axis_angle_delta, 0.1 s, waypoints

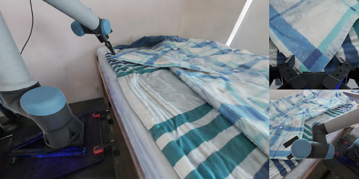R 457 -340 250, -3 -49 -87, -100 5 1, 85. Camera -380 -212 466, 77 -29 -57, -34 -94 1

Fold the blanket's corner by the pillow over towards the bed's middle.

position: 1.1 0.8 -0.3; rotation: -0.48 -0.07 0.87 1.1
